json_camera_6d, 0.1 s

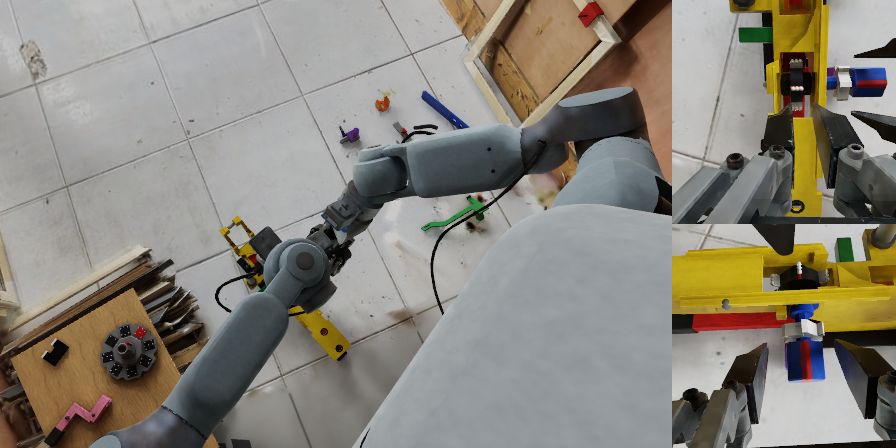R -56 105 1128, -45 65 61, -68 -69 23, 46. L -89 130 1072, -12 21 97, 74 -63 22, 13. Camera 1181, 0 -32 -95
{"right": {"position": [-0.056, 0.105, 1.128], "rotation": [-0.571, 0.318, -0.757, -0.684, -0.694, 0.225], "gripper": 0.046}, "left": {"position": [-0.089, 0.130, 1.072], "rotation": [-0.659, -0.747, 0.084, 0.743, -0.630, 0.225], "gripper": 0.013}}

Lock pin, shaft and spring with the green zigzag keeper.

{"right": {"position": [-0.047, 0.096, 1.129], "rotation": [-0.585, 0.323, -0.744, -0.680, -0.696, 0.232], "gripper": 0.047}, "left": {"position": [-0.087, 0.115, 1.034], "rotation": [-0.579, -0.814, 0.036, 0.799, -0.559, 0.221], "gripper": 0.026}}
